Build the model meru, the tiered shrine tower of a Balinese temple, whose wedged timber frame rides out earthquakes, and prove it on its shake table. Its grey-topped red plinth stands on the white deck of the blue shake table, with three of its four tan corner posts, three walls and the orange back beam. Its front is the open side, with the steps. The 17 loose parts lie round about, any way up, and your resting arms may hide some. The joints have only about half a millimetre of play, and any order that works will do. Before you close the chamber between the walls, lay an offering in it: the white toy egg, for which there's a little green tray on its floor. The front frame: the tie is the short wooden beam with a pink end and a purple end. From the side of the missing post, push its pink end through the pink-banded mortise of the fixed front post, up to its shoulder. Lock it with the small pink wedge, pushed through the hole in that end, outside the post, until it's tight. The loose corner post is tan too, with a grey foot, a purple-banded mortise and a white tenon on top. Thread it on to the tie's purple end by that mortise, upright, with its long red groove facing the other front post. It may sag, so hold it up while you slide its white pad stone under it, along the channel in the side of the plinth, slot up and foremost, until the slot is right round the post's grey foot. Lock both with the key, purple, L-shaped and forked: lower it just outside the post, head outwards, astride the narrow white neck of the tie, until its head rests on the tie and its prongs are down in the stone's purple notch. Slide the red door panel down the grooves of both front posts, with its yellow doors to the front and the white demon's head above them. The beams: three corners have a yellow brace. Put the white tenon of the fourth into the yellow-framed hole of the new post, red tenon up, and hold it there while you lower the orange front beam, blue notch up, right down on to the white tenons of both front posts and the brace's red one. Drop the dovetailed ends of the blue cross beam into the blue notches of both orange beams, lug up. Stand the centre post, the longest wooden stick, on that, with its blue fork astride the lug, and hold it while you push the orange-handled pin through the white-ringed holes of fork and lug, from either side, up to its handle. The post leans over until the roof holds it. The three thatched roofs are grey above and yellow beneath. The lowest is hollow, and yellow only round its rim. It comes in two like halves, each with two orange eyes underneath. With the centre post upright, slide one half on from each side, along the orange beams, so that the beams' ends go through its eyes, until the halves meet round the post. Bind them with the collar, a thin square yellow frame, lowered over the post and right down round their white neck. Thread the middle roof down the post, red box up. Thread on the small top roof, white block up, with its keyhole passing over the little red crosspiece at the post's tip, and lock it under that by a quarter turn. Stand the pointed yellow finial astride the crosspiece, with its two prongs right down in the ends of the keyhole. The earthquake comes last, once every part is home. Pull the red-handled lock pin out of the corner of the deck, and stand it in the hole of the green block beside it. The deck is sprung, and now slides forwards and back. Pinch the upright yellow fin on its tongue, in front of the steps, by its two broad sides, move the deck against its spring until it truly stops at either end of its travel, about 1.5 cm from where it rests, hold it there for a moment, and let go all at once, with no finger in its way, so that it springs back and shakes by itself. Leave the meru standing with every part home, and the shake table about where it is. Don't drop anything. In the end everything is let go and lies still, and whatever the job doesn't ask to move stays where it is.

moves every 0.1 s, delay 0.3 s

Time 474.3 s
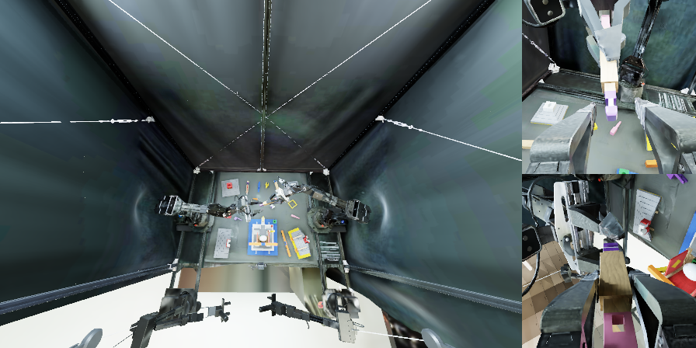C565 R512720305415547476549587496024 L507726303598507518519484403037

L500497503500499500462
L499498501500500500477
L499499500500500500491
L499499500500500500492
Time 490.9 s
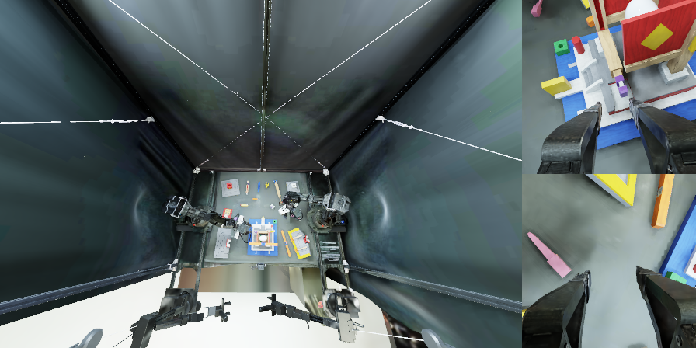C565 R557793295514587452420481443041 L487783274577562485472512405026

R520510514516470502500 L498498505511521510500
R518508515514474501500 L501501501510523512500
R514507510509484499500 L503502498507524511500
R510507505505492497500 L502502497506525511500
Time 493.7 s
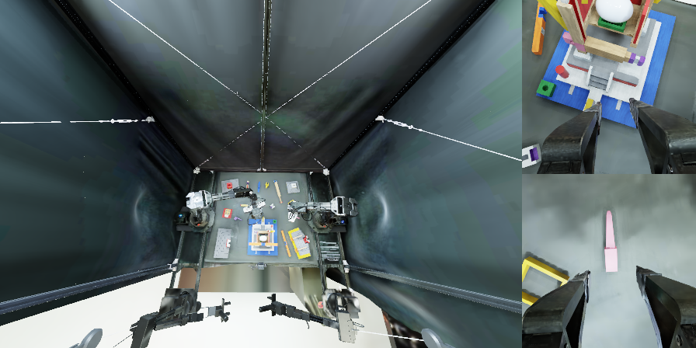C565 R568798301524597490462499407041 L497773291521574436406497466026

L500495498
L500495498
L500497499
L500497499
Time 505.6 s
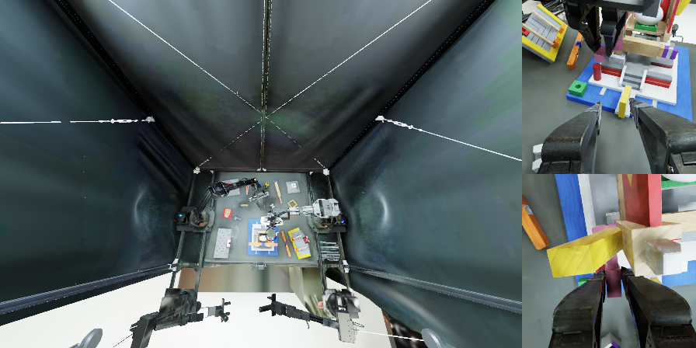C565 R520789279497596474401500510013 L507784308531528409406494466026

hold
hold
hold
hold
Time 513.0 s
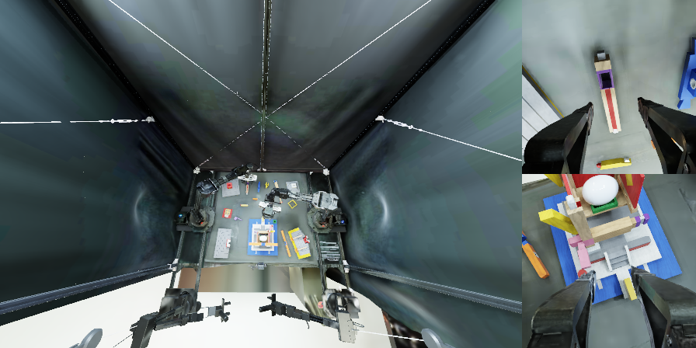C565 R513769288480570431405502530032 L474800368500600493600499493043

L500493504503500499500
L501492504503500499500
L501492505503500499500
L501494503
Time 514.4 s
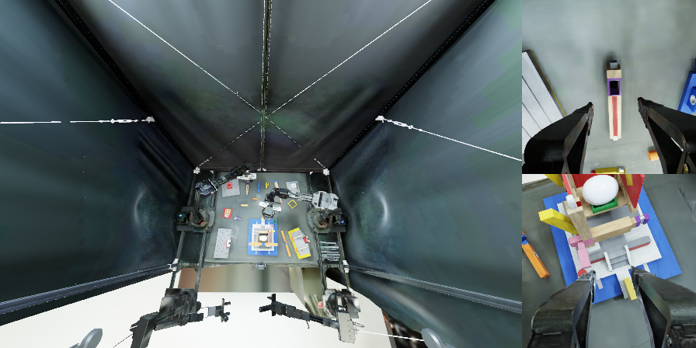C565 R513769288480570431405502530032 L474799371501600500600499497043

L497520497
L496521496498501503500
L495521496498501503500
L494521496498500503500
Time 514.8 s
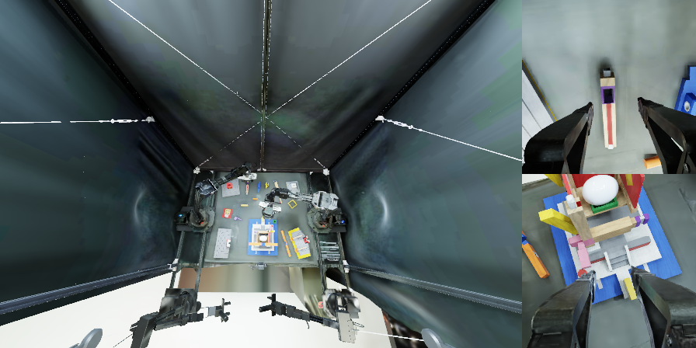C565 R513769288480570431405502530032 L475801372504600502600496497043

L494520496498500503500
L494520495497500503500
L494518495497500503500
L495516495497500503500
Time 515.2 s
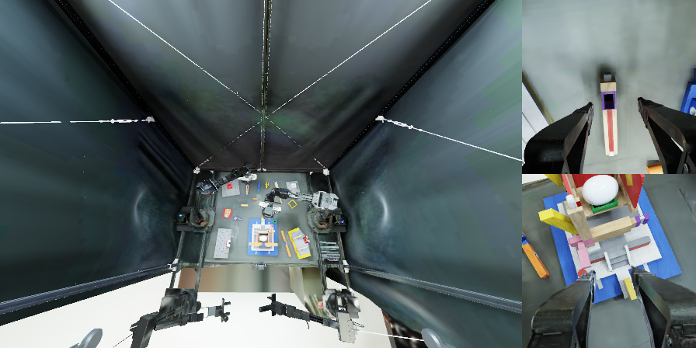C565 R513769288480570431405502530032 L475804371503600502600497497043

L495513497498500503500
L495512496498500503500
L495511497498500502500
L496511496498500502500
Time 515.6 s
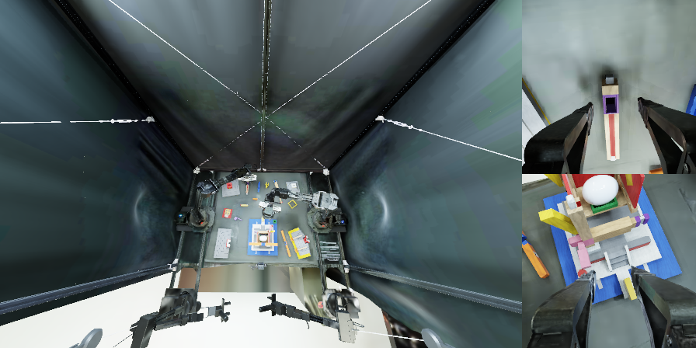C565 R513769288480570431405502530032 L475806371502600501600498497043

L496509497
L498505498499500501463
L499503499499500501463
L500501500499500500476
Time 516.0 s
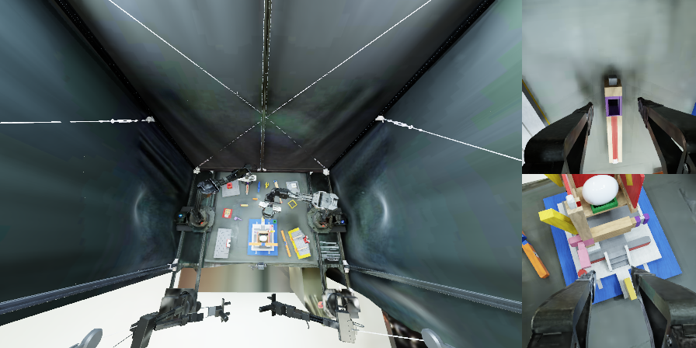C565 R513769288480570431405502530032 L474808370501600500600499497043

L500500500500500500491
L500500501500500500491
L500500500500500500491
hold
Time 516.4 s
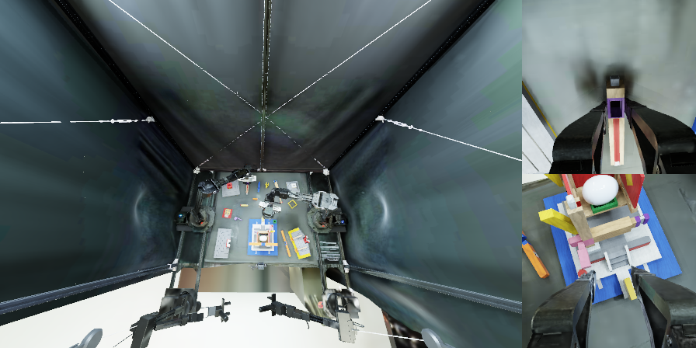C565 R513769288480570431405502530032 L474808370500600500600500497015

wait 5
R497501508496506495507
R493500516493512490507
R486503528488519483500
R479504535486523481500
R477506539484524479500
R477507540484523479500
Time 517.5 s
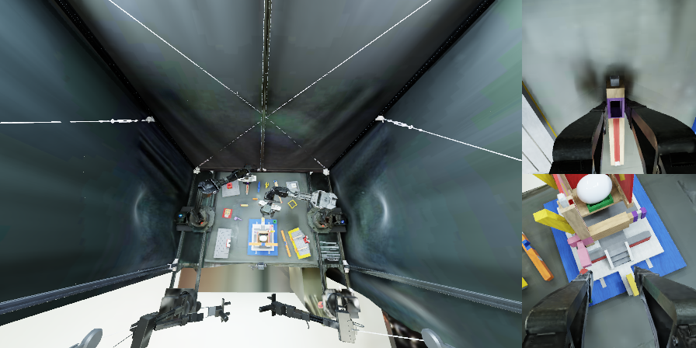C565 R511770292480567429410516541038 L474808370500600500600500497015

R479509542483523479500
R481510543483523479500
R484510543483521480500
R485510542484519482500
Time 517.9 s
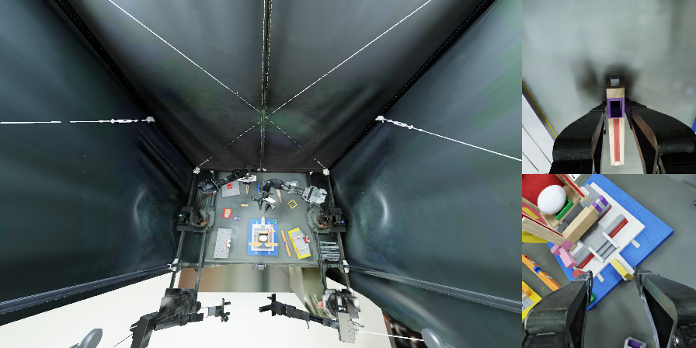C565 R503774306476559423436549558038 L474808370500600500600500497015

R489509535486516485500
R491508530489513488500
R493505524491510491500
R495504520492508493500
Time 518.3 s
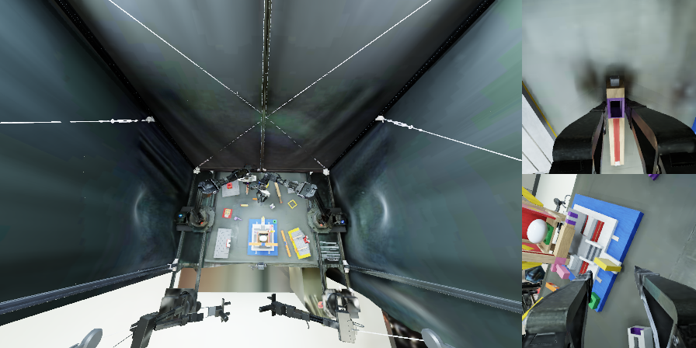C565 R499779320470550419468575558038 L474808370500600500600500497015

R496502517494507494500 L499499500
R496501516495506495500 L498500499499500501490
R497499511497504498500 L498500499
R498496506
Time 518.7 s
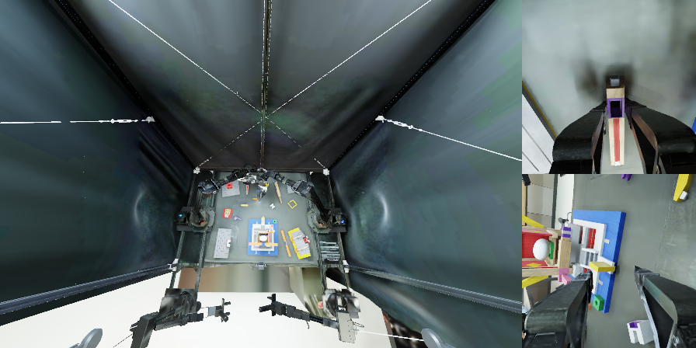C565 R497783328467546417485584552038 L474808370500600500600500497015

R498494502
R498495501
R498495501
R498495502
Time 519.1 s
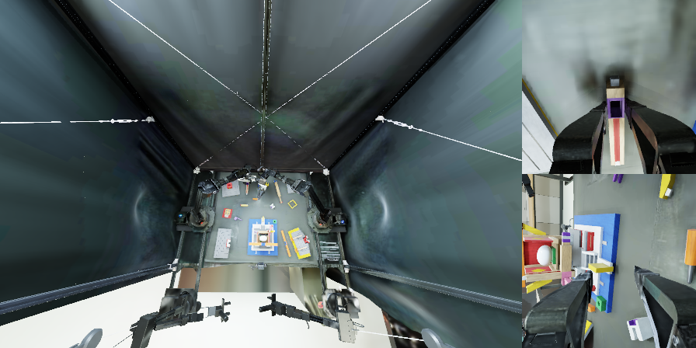C565 R497784330466544417489586550038 L473808370500600499600500497015

R498495501
R498496500
R499497501
R500498501
hold
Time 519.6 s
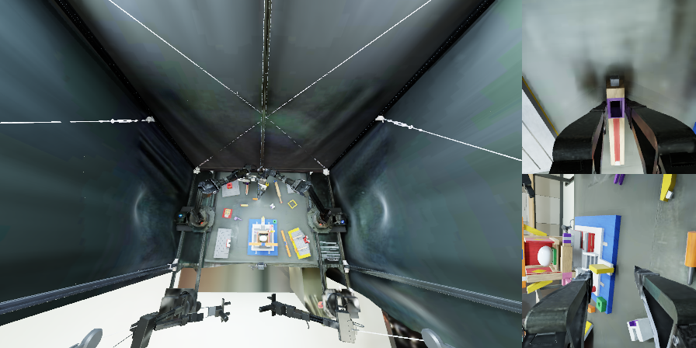C565 R496783330465544417489586550038 L473808370499600499600500497015

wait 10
R508499501
R516500503
R526497506498501498500
R532495508497503496500
R530490515494505493500 L499500499
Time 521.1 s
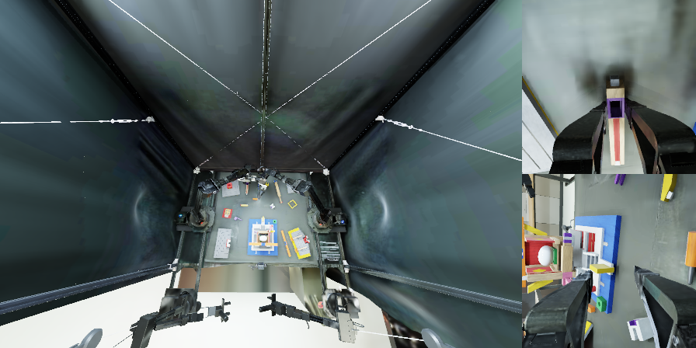C565 R498782331465544417488585551038 L473808370499600499600501497015

R526488520493507491500 L498500499
R521489528493510489500 L498495498499500501490
R517490534494513488500 L497489497498501502490
R512492542500516486500 L503480493500505500490
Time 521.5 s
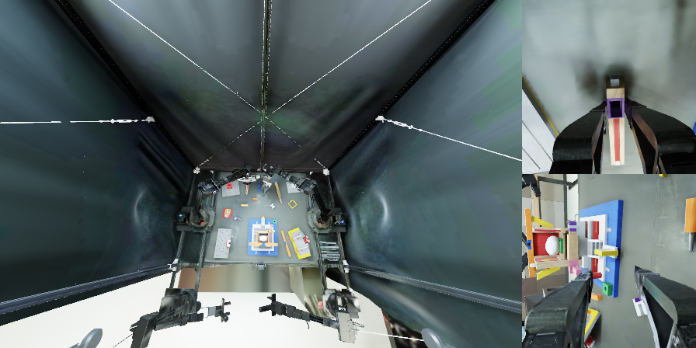C565 R507779336463542417497589546038 L473808370499600499600501497015

R510494547504518484500 L511471490502510497490
R508494543509516485500 L521468480504520493490
R507492538511514487500 L527469469504528491490
R504495523508508492500 L526474459504533491490
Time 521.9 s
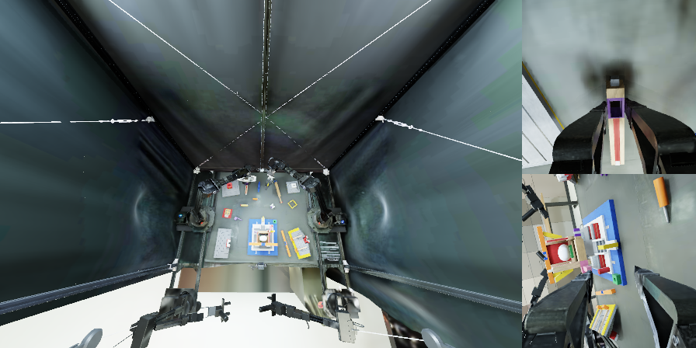C565 R512776350456547423522588541038 L473806368497600497600502492015

R501497510504503497500 L521479453504535492490
R500498505 L516481452504535492490
R499498504 L514482452504535492490
R499498504 L512483458505534493490
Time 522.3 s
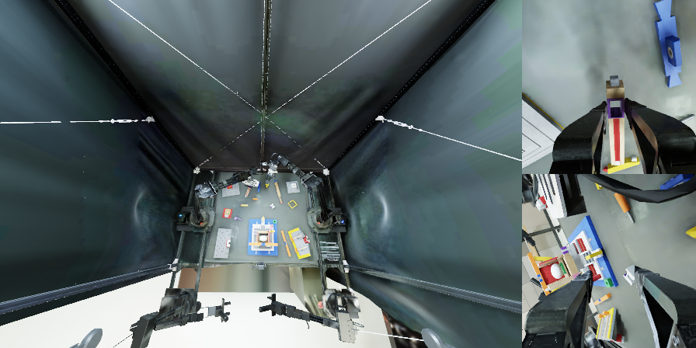C565 R514775359454558432536581545038 L482798356506600500589495454015

R499499504 L511485463506533494490
R499498504 L513487480511532495490
R499498504 L517488495514531496490
R499498504 L522489506518531498490
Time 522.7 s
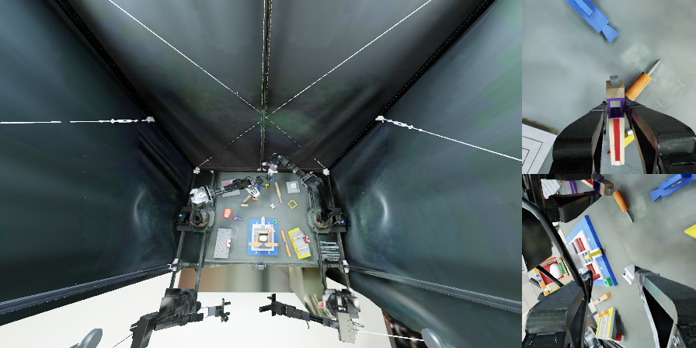C565 R515775359455558432537581545038 L486794341513599501559493420015

R499498504 L527488512520530498490
R499498504 L533488513521530498490
R499498504 L535489512521531500490
R499498504 L537486511522531500490
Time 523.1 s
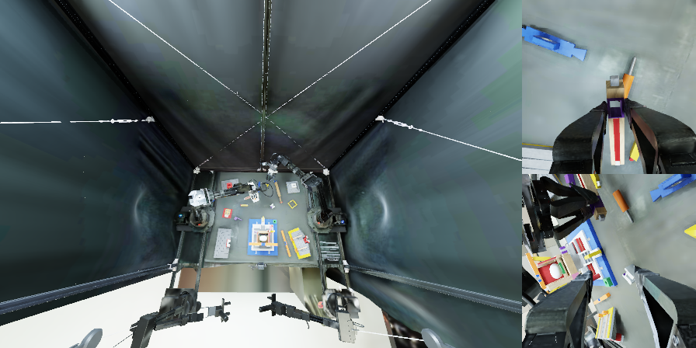C565 R515775359455558432537581545038 L493791341518597514523510403015

R499498504 L538485508522530500490
R499498504 L539484506522529501490
R499498504 L539483504522529502490
R499498504 L534483503520525502490
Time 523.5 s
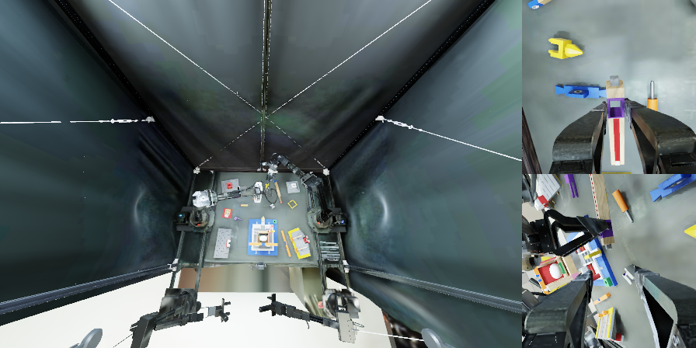C565 R515775359455558432537581545038 L504788346525592530485535407015

R499498504 L530483503518521501490
R499498504 L520488502511512500490
R499498504 L511492501505505499490
R499498504 L505495501
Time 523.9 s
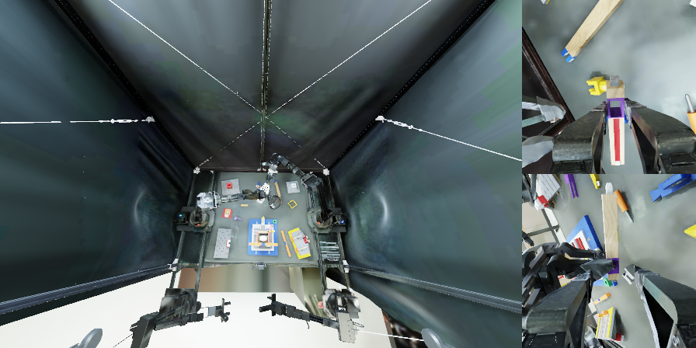C565 R515775359455558432537581545038 L516784348533584543455554429015

R499498504 L503494501
R499498504 L502496500
R499498504 L503495500
R498498504 L502496500
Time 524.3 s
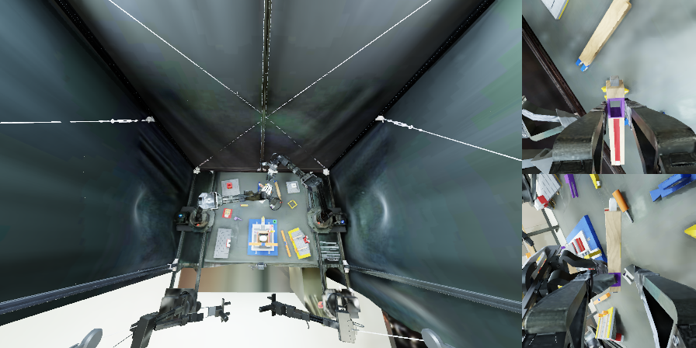C565 R515775359455558433537581545038 L518783348535583545452556433015

R499498503 L502496500
R498498503 L501497500
R498498504 L501497500
R499498503 L500498500
R498498504
R498498504 L500498500
R498498503
R498498504
R496500502
R493502501502502501500 L500498500
R489506498503502501500
R486509495502502501500
R485512493
R485513491
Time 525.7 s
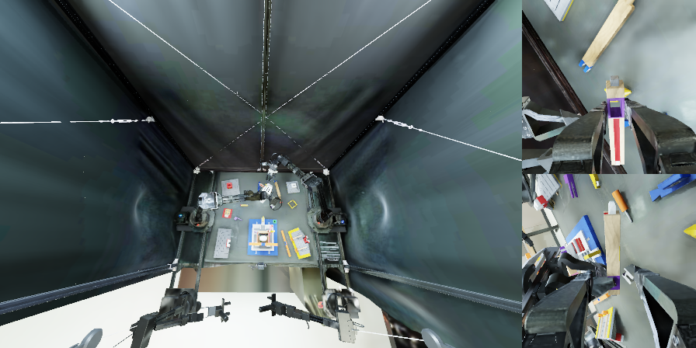C565 R514776359455559433537581546038 L518782348535582545452557433015

R486513489
R500500500500500500500
R500500500500500500500
hold
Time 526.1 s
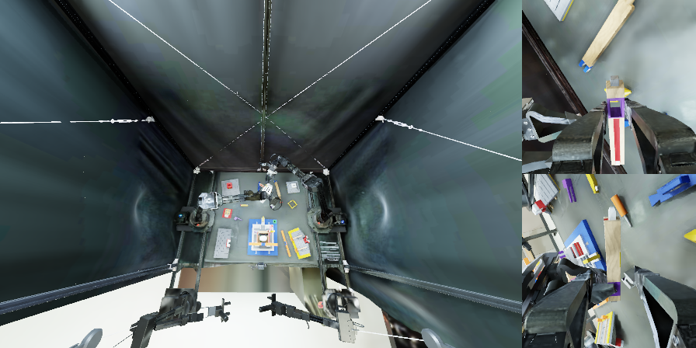C565 R513777358453560435538580546038 L518782348535582545452557433015

hold
hold
hold
R500501495500500500468 L500500495
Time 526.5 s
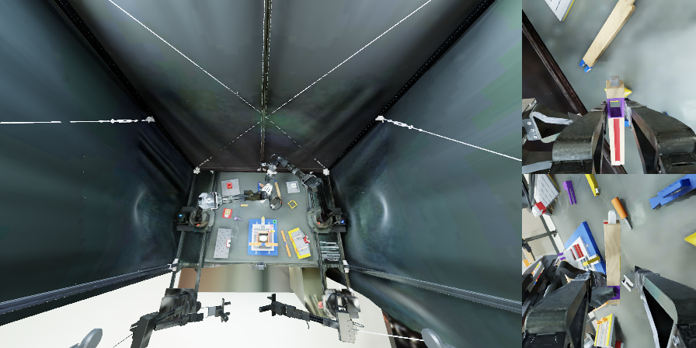C565 R512777358453560435537580547038 L518782348535582545452557433015

R500502493500500500468 L501501490
R502502488500500500481 L503501485
R503502483 L504501482
R502502485 L503501488
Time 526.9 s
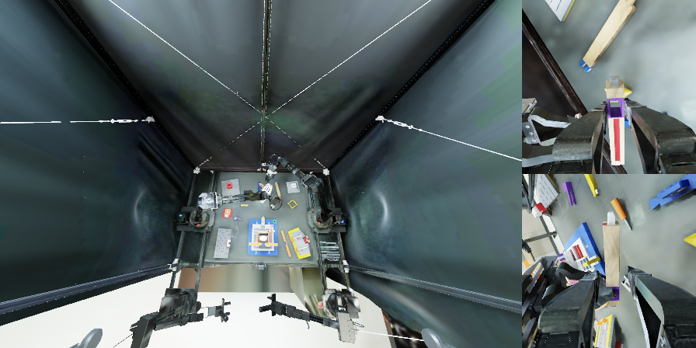C565 R512777358452560436538580547008 L519782347536582545453557433015

R502502485 L504501490
R502502483 L504501492
R502502483499498499500 L504502491
R501502486 L504502493
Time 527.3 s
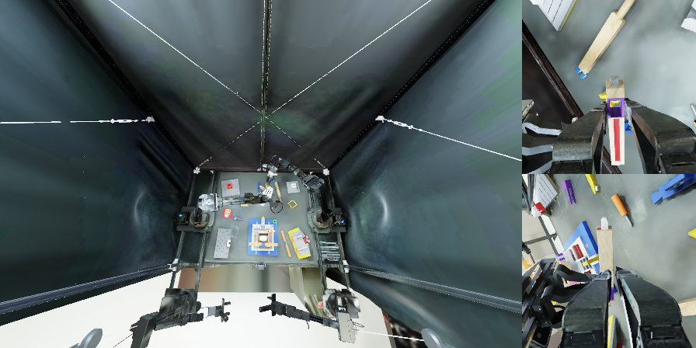C565 R514777355452560436538580547003 L520782342536582544452557433015

R502502487 L504503494
R503502487 L503505496
R504502487499498499500 L503506496
R503503487 L503506496
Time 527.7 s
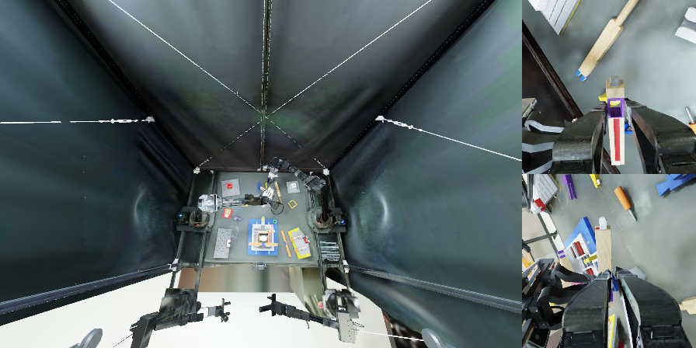C565 R515777352452560436539580546003 L521781339536582545453557433015

R502503488 L502507497
R500503491 L502508499
R500503493 L501509500
R500503494 L501509500
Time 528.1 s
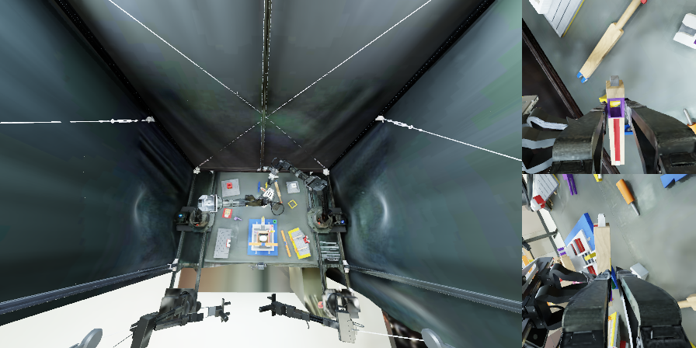C565 R516776350453560436539580546003 L521780338537582545453558433015

R500503494 L501507500
R500502494 L501504500
R499503495
R500502497
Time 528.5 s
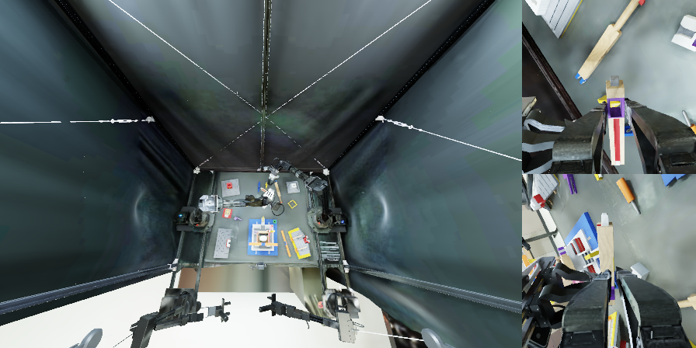C565 R516776350453560436539580546003 L522781338536582545452557433015

hold
hold
hold
hold
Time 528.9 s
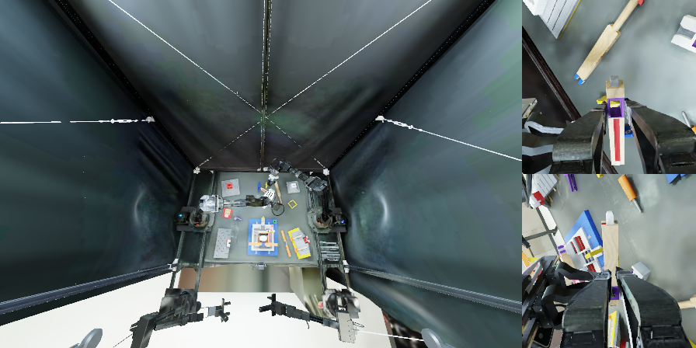C565 R516777348454560435538580546003 L522782338535582545452557433015

R500501500499500500533
R499501500500500500533
R497502499500500500515
R495504497
R494506494
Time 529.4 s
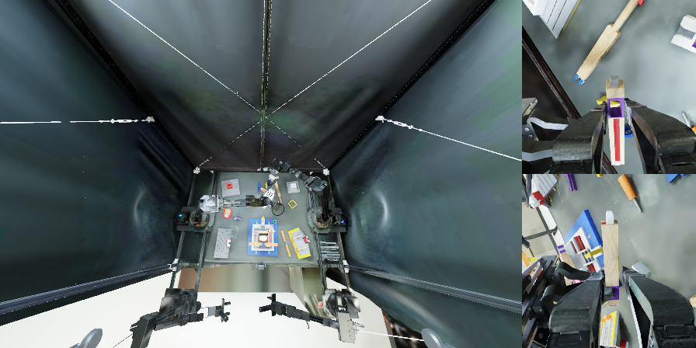C565 R516777348454560435538580546032 L522782338535582545452557433015

R493508493
R494508493
R495508494
R496509494
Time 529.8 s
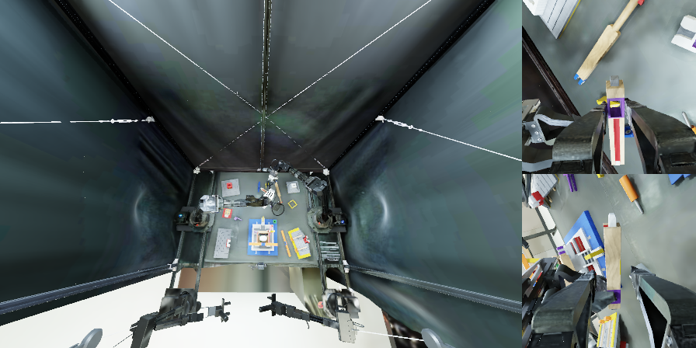C565 R514778347454560435538580547032 L522782338535582545452557433015

R496509493
R497507495
R498506497
R499507497498500500500
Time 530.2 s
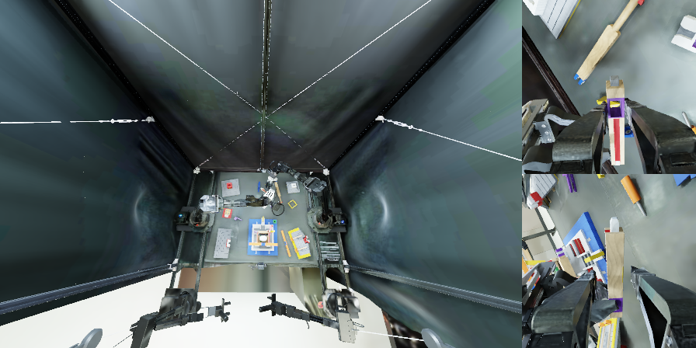C565 R513780344454560435538580547032 L522782338535582545452557433015

R499506498
R499506498
R500506499
R500506499
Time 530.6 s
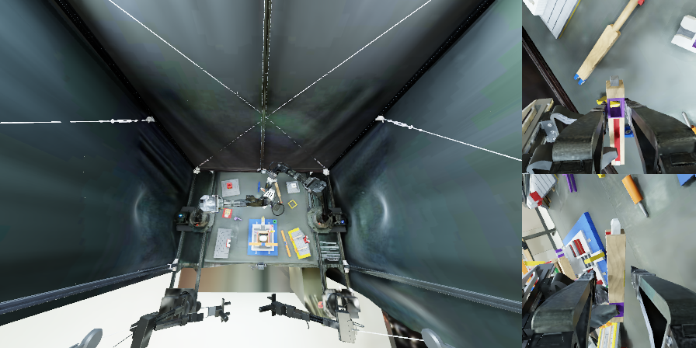C565 R512780343454560435537580547032 L522782338535582545452557433015

R500506500
R500506500
R500505499499500499474
R500503500499500499474
R499502499499500499487
R500501500500500500491
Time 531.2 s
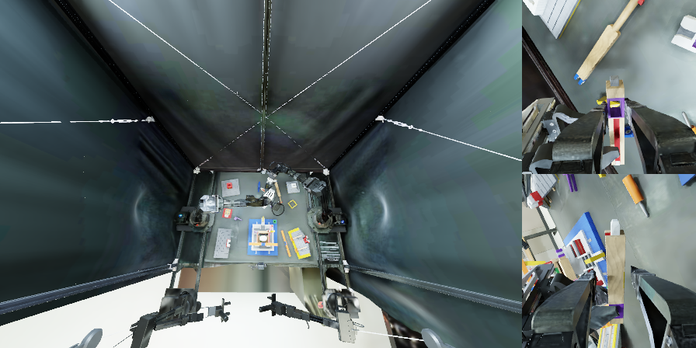C565 R512781343454559434538580546019 L522782338535582545452557433015

R500501501500500500491
R500501500500500499491
hold
hold
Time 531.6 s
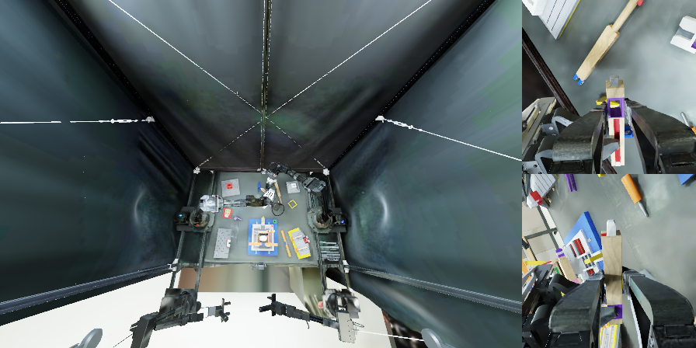C565 R512781343454559434538580546015 L522782338535582544452557433015

hold
hold
hold
hold
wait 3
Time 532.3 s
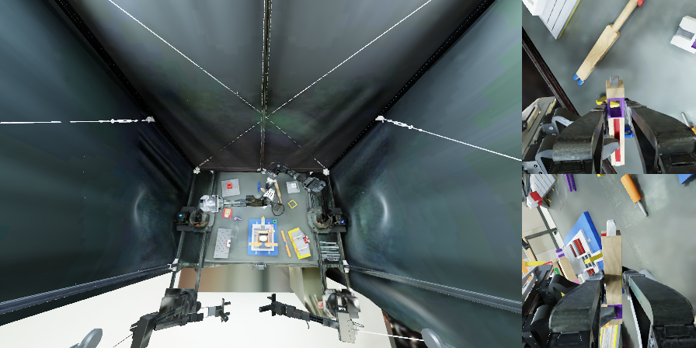C565 R512781343454560434538580546015 L522782338535582545452557433015

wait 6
L500499499500500499514
L500499500500500499512
L499500500500500500508
R500497502 L498501499
R500497502 L498501499
R500497502 L498501499
